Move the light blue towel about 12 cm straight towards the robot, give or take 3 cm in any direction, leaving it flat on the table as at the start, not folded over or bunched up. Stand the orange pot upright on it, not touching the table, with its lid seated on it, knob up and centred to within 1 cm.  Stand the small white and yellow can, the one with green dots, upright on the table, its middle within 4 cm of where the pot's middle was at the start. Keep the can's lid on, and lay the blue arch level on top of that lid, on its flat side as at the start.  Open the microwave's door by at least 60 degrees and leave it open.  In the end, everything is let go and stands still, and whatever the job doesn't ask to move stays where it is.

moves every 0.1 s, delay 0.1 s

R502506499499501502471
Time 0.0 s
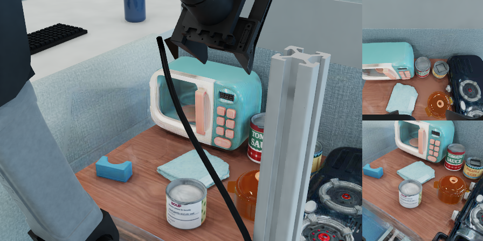C529 R520561409543567560582498443075

R504512497499502503471
R508526495496503505485
R511541492493505507507
R509549492492504509500
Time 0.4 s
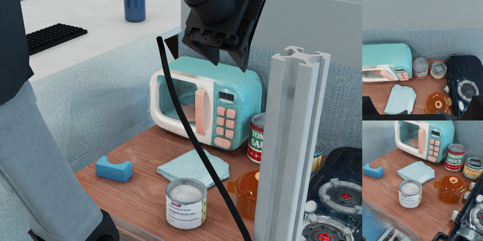C529 R522562408545567560581498441047

R508559491489504511500
R508561490489505511500
R509560490490505510500
R509561489490505511500
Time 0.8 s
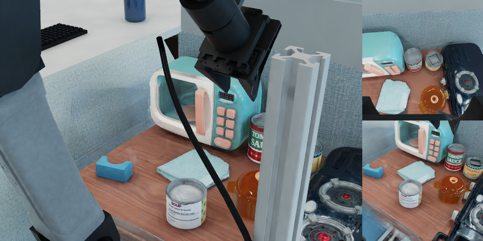C529 R526574406544574552577498437046

R510559489490506511500
R509554490491505510500
R504545492493504508500
R502540492494503508500
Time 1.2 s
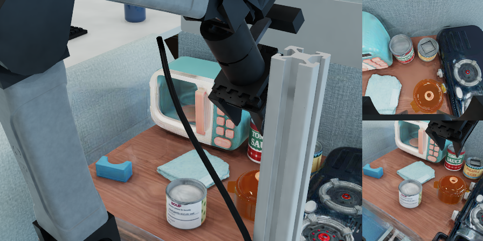C529 R530587403541581543574498433046

R501536492495503507500
R501536491495504507500
R498535490494503507500
R497533491495503507500
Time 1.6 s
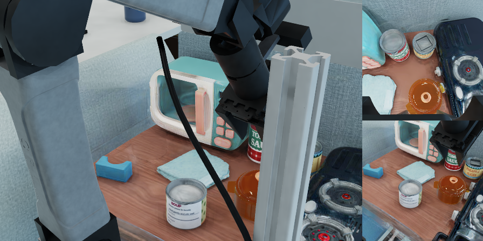C529 R532592403540583540572499431046

R497531491495503507500
R496527491495503507500
R495527490495502507500
R495527490495502507500
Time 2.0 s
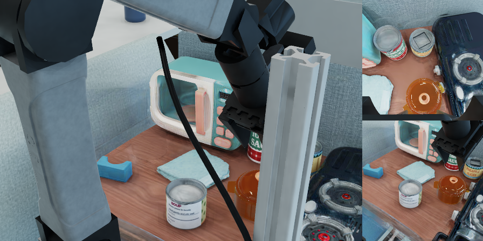C529 R534596402539584538571499430046

R495528490495503507500
R494527491495502507500
R493525491496502506500
R493522491496502506500
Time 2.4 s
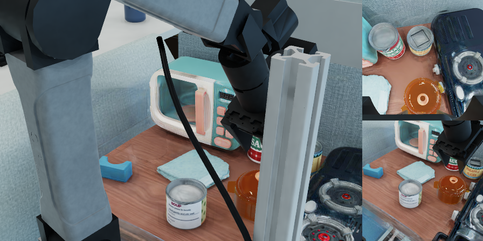C529 R534598402538585537571499429046

R492521491496502506500
R492521491496502506500
R492521491496502506500
R493518491497501505500
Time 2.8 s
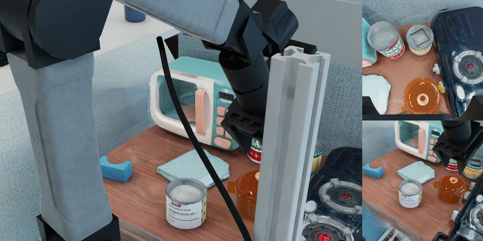C529 R534599402537585536570499429046

R495511494498501504500
R497504499
R499500502
R499499502
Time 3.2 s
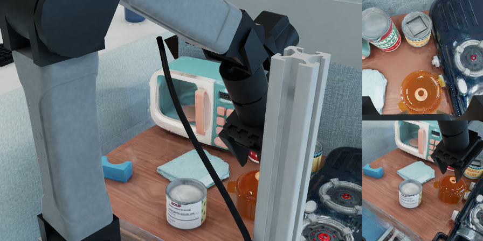C529 R533603399535588533569499428046

R499499502
hold
hold
R503499504
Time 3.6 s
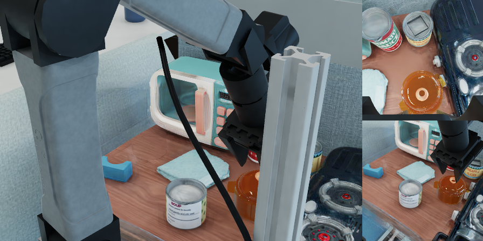C529 R532603400534588533569500428046

R506499507
R511501511
R516500516
R516503517502500497500
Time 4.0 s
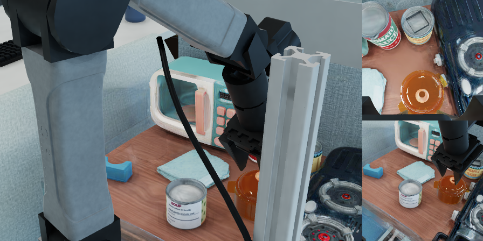C529 R533606400532589531569500428046

R515507515503500496500
R512509512503500496500
R510509509503500496500
R507507506502500497500
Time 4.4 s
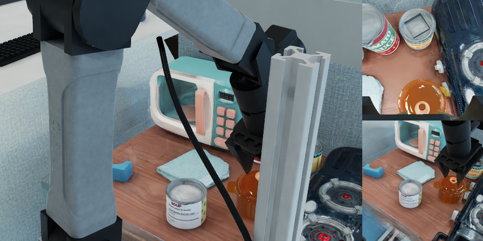C529 R536609403533589532569500428046

R504507503
R502505501
R500504500
R500503500500500499495
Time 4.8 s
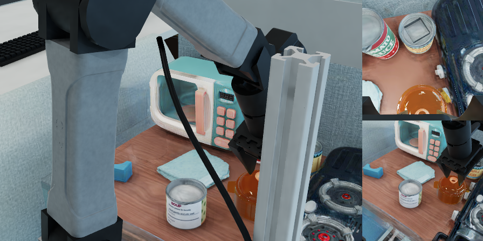C529 R537611404534588533569500428046

R500503499500500499495
R500503499500500499490
R499503499500500500490
R499502499500500500495
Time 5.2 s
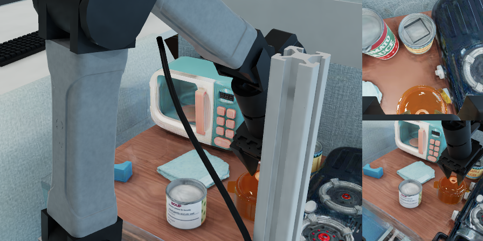C529 R537611405534588534569500428032

R499502498499500500490
R499502498499500500490
R499502497498500500490
R499502496498500500490
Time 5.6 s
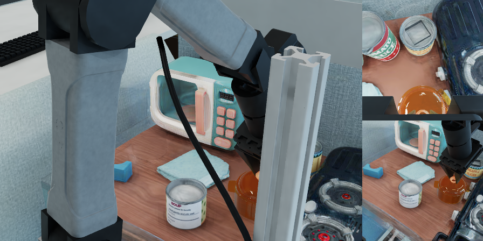C529 R538611405535587535570501428021

R498502496498500500495
R498502496498500501490
R498502496498500501495
R498502496498500501495
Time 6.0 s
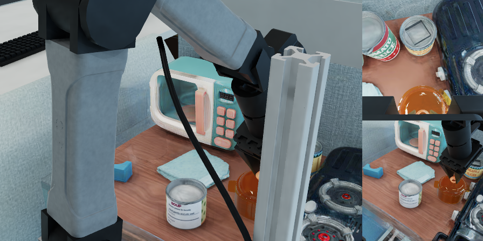C529 R537611405535587535570501428021

R498494497498500500495
R498487497498500501505
R498472497
R498457497
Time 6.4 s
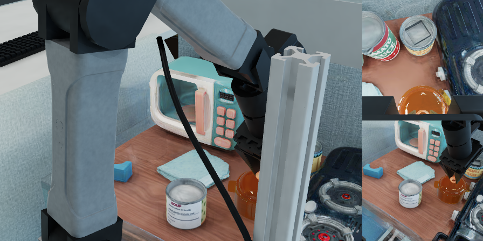C529 R537611405534588534570501428021

R491455508500499499500
R486455520503499496500
R476466530505498495500
R470477535505498496500
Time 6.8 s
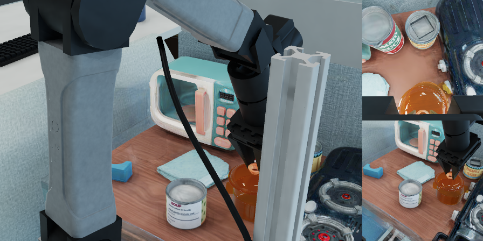C529 R532606405530590530571500429021

R471482536505499496500
R483483527505501495500
R483485526505502496500
R481488528505502496500
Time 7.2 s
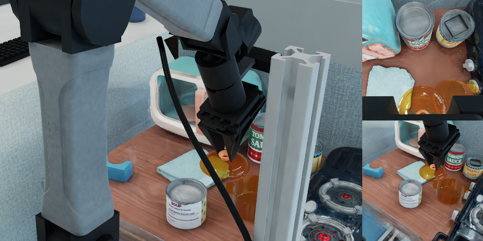C529 R521605413529590532575500433021

R474490534505501496500
R479491530505501497500
R480493532505502497500
R481494534505502497500
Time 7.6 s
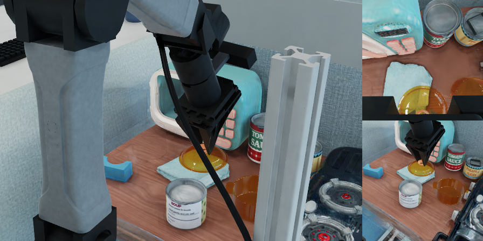C529 R512606419528590532576499435021

R475494540506501497500
R481489539508501497500
R482486541509502497500
R482486544509502496500
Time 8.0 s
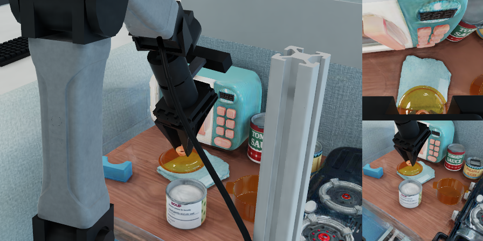C529 R503610423527591530578497437021

R475488549509501496500
R479488542509500497500
R478488540509501498500
R479488542509502498500
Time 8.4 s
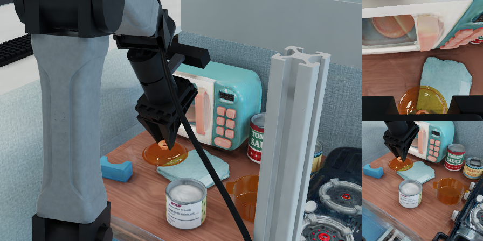C529 R494611431528591531579497439021

R477488545509501498500
R476494542508500498500
R481498534507501499500
R490497528507502499500
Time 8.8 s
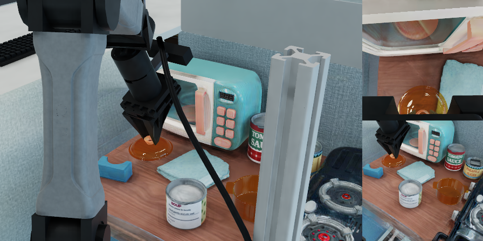C529 R487614438528591532580497440021

R496497526508502499500
R499495526510502498500
R500496527510502498500
R499498525510501499500
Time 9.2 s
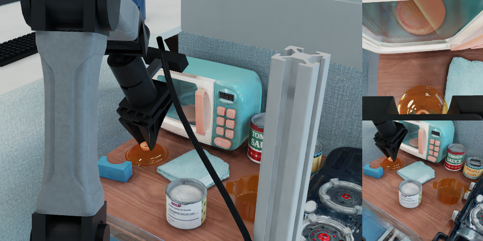C529 R486617439528591531580496440021

R498499521508501499500
R498500519508501499500
R498501517507501499500
R498503515506501499500
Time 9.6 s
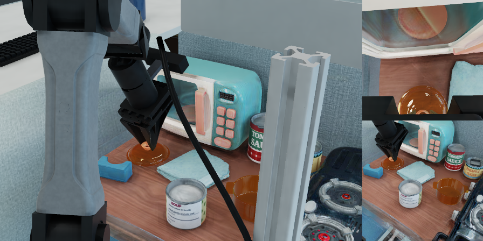C529 R486618441529590533579497439021

R498502515506500499500
R498499516506500499500
R498497516506500499500
R497497515506500499500
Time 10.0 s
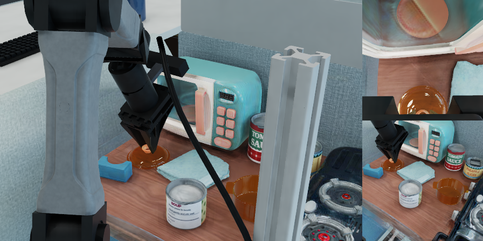C529 R486620441529590533579497439021

R497497514505500499500
R497497514505500499500
R498497512505500500500
R498497510504501500500
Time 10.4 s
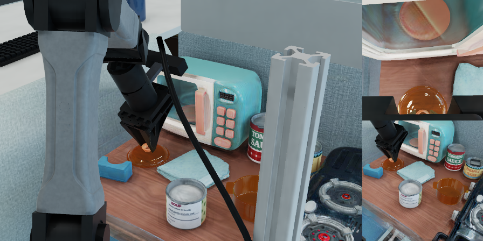C529 R486620443530589535579497439021

R499497508503501500500
R499497505
R500497504
R500498503
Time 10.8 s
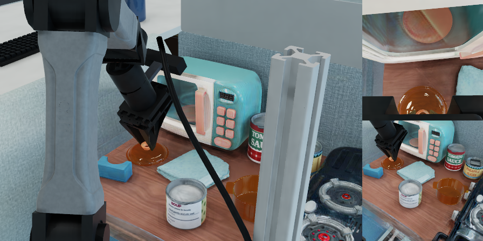C529 R485620444530588537579499439021

R500498503
R500498503
R500498503
R500498502
R500498501
R500498501
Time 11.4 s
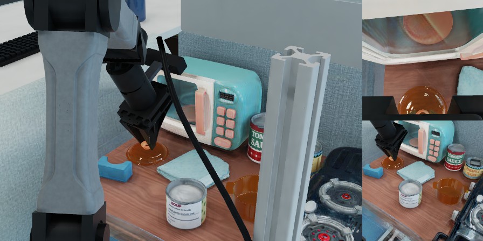C529 R485620445530588537579499438021

R500498501
R500498501
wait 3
R500499499500499500522
R500499499500499500522
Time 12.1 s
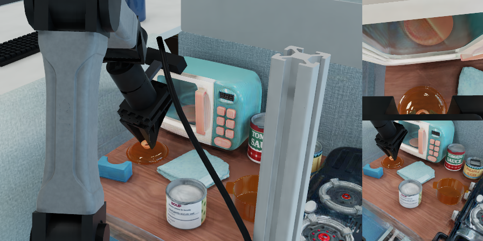C529 R485620445530588537579499438024

R500499499500499500515
hold
hold
hold
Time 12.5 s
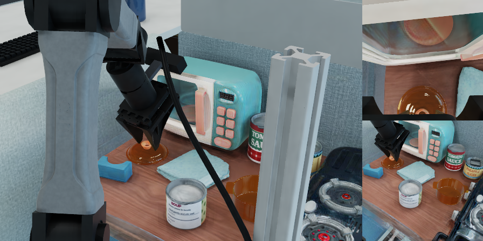C529 R485620445530588537579499438042

hold
R500492499
R500486499
R500470499500503500500
R500454499500505500500
R507451493501510499500
R515456485502514499500
R526474470500517498495
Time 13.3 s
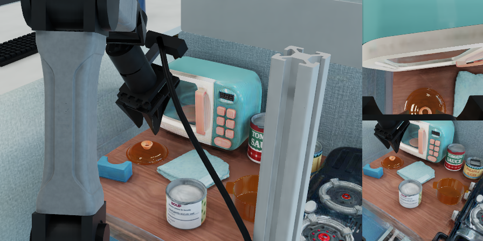C529 R486610447531587539577501436042

R536490462498519498495
R541499458497519498495
R544504454496520498500
R542504457497519498500
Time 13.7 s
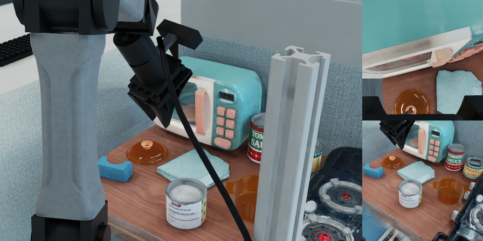C529 R494605441537585536567502426034

R540501459499519498500
R541499461500519497500
R541498463501519497500
R541498465502519497500
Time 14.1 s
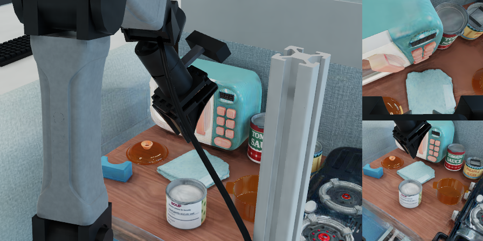C529 R505606430544586527554499416033

R541499465503519497500
R539499467502518496500
R534499471502516496500
R527498477502513497500
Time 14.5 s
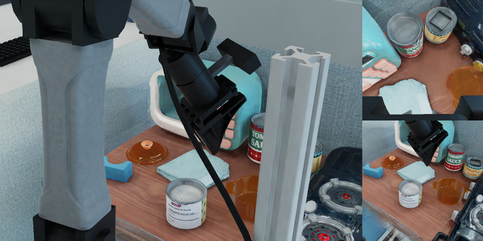C529 R517607421549585520540498408033

R522500480502511497500
R518501481502511497500
R516502482501510497500
R514502483501510498500
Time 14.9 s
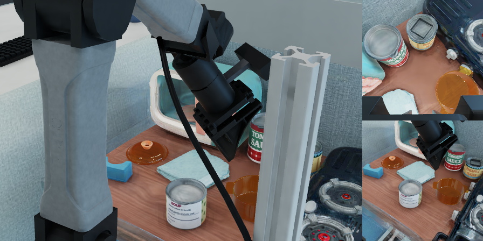C529 R523607417552584517532499405033

R513501485501509498500
R511501486501508498500
R508505487501507498500
R506507487501507498500
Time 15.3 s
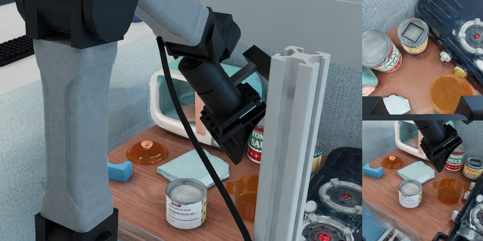C529 R526607415554583515528499404033

R505509488500508499500
R506507489500508499500
R506505490500507499500
R505505490500506499500
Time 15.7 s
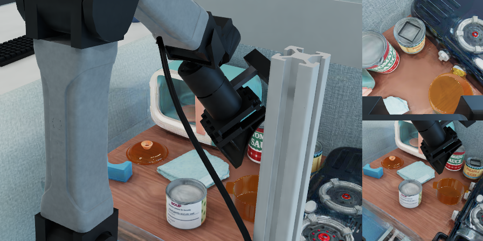C529 R526609414554583514526500403033

R505506489499505499500
R504506489499505499500
R504506489499505499500
R503505490499504500500
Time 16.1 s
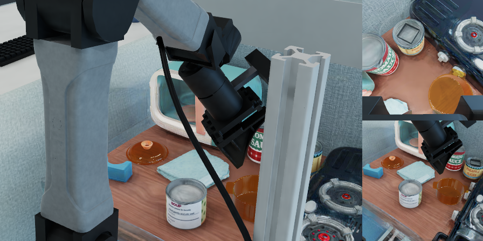C529 R527609414555582514524500403033

R502502494
R501500498
hold
hold
